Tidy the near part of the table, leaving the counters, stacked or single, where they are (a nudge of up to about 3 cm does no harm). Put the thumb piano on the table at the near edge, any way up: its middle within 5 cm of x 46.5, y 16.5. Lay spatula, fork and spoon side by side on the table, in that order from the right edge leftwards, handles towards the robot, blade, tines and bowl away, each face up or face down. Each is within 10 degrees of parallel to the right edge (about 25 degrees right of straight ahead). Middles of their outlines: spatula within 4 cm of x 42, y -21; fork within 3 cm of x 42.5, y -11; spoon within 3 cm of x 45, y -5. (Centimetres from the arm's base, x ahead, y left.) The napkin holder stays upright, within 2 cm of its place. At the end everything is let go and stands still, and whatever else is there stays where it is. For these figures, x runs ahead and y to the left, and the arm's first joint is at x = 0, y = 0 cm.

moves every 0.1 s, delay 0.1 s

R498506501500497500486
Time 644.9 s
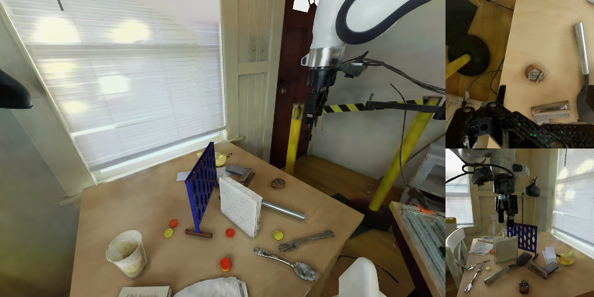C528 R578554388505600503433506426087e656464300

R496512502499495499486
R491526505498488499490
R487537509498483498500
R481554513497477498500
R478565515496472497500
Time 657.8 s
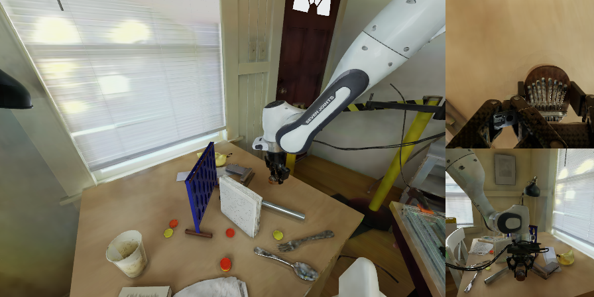C528 R555623396514599506536500407051e614484330

R500495505
R500498504
R500501504
R500502503
R500503502
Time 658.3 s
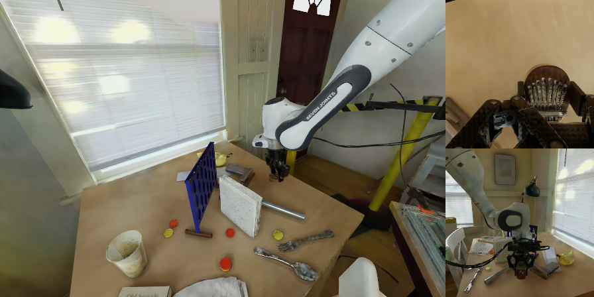C528 R555621396514599506536501407051e615483330

R499503501
R499503501
R499503501
R499503501
R499502501
R499502501
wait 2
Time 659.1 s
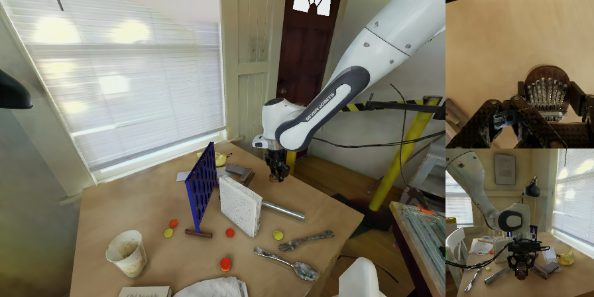C528 R556622397514599506536500407051e614483330

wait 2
R499499492500501500490
R498499484500503500490
R497498465500505500490
R497497449500507500490
R497494428499510500490
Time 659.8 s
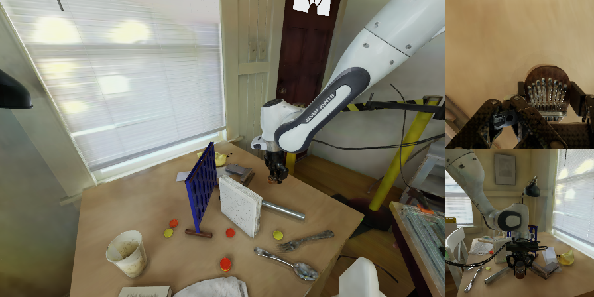C528 R553622393515599506533501406051e614483328

R497491415500512500490
R496488405500513501490
R496487401500514502490
R495488401500515502490
R494489403499516502490
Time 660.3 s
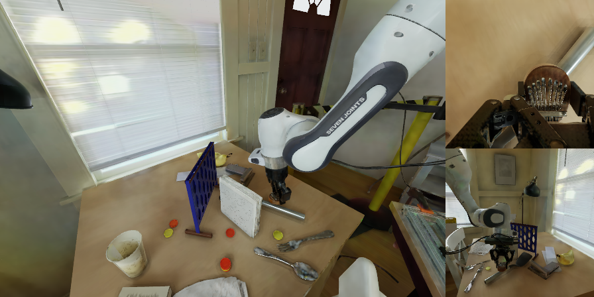C528 R548622363517598504519501402051e614479318

R490491405499517502490
R487492407499518502490
R478495411498520502490
R471497415498521501490
R463503425498522501490
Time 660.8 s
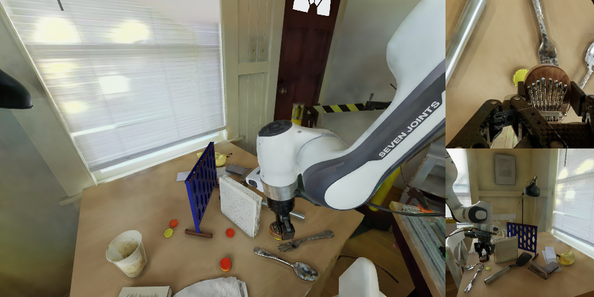C528 R540621328516599502498502400051e614476308

R456508434498522500490
R461519450498518499490
R469528462498515498490
R484534478497510498490
R494535488497506499490
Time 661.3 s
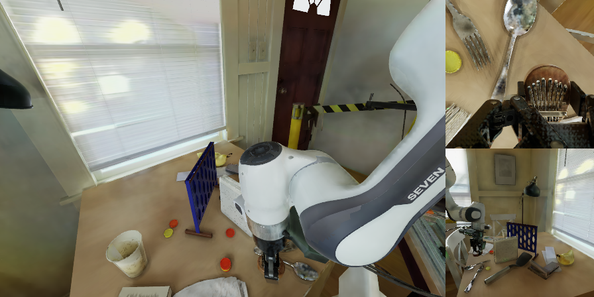C528 R527624307515599499477503403051e606480303

R498530494497504500490
R499524496498503501490
R499514496498502501490
R498506497
R497501498
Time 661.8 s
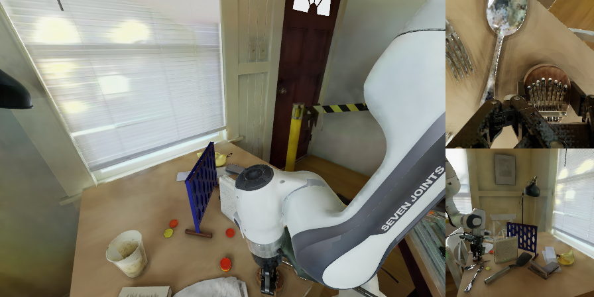C528 R527634305517599498474502404051e600486303

R497500498
R498500498498502501515
R499500497498502501515
R500500498498501501515
R500501498499501501508
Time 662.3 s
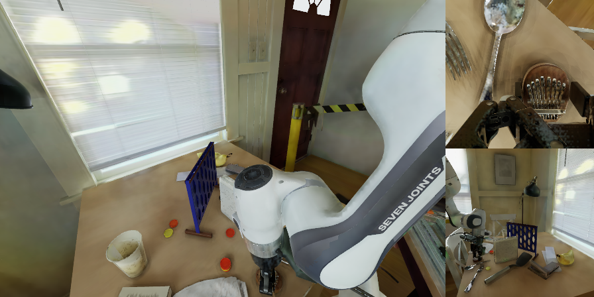C528 R526634305516599497473502404062e599486303

hold
R502501499
R502501499
R502501499
R502500499
R502500499
hold
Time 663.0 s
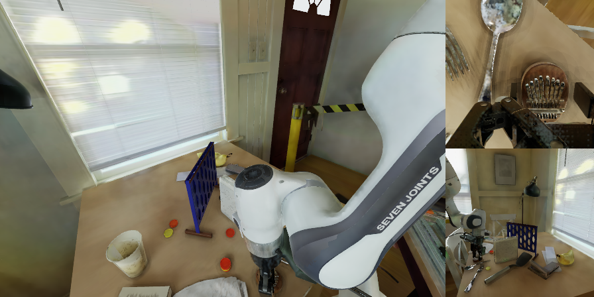C528 R526635305515599496472501404066e599486303

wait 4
R499491501
R498483501
R499473503500499500500
R501464504500498500500
R516460513500493501500
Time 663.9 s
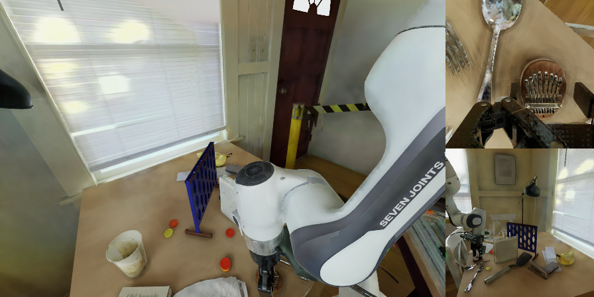C528 R525632305514599496473500404066e601484303

R530459521501488502500
R551461533501482503470
R566462541502477505470
R574465546502474507474
R577467547502473508484
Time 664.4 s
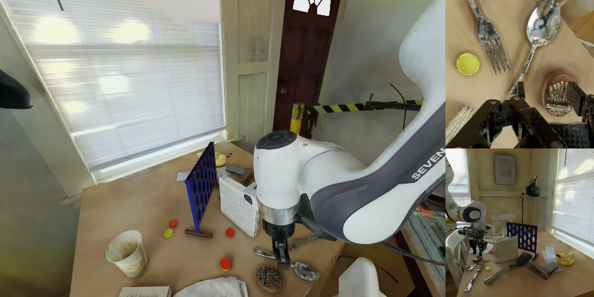C528 R535620315510599498491498400046e614475304

R571471541502475508495
R562475536502478507500
R546480525502483506500
R533484516501488505500
R518489507500493503500
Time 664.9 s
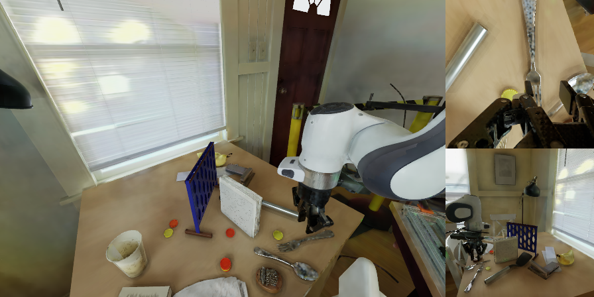C528 R557613330502600500519500402036e635467303

R509492503500496502500
R503495501
R500496501
R500497502
R499497502
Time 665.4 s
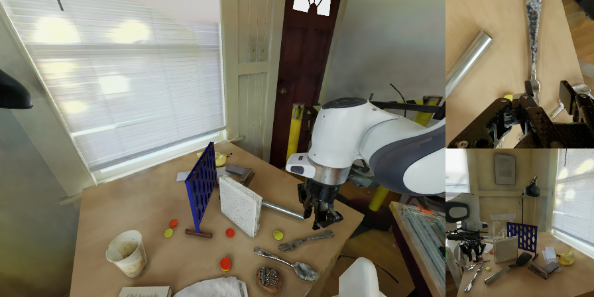C528 R560611331501600500524500403036e640465302

R500497502
R500497500
R500498499
R500499498
R500500498
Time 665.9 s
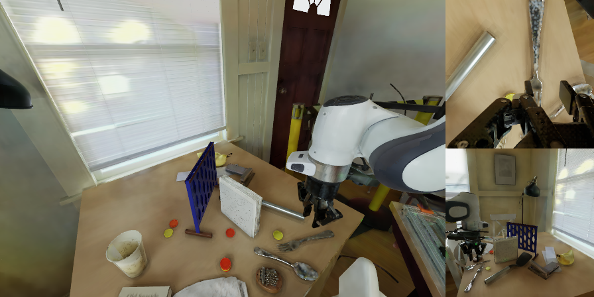C528 R560610332500600500524500403036e641465302

hold
hold
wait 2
R499507502
R499514504500499500500
R498529505
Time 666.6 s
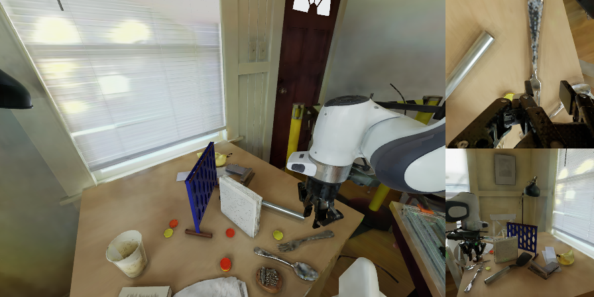C528 R561611331500600500524500403036e640466302

R498544505500498500500
R498554504
R499559503
R499552502
R499543502
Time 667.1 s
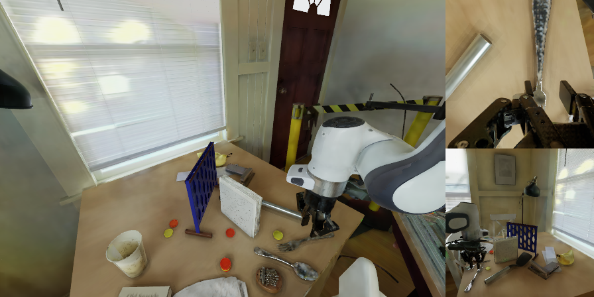C528 R561623332498600500525501403036e630468306

R498532503
R496524503
R495516504
R494511504
R494508504
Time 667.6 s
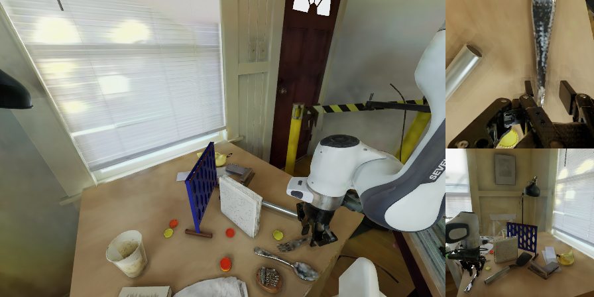C528 R563633331499600500524500403036e621472310

R494506504
R494506503500498499464
R495506503500498499464
R496506503500499499467
R497505502500499499478
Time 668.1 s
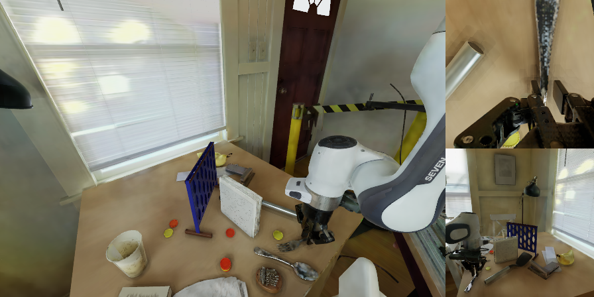C528 R562633332499600500525500403017e620473310

R499503502500500499488
R501502501500500499491
R502502501500501499491
R502502500500501499491
R502502500
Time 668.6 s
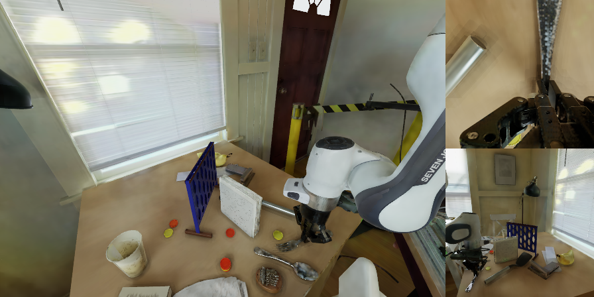C528 R561634332499600501527501404009e619474311

R502502500
R502502500
R502502500
R502494500
R502486500
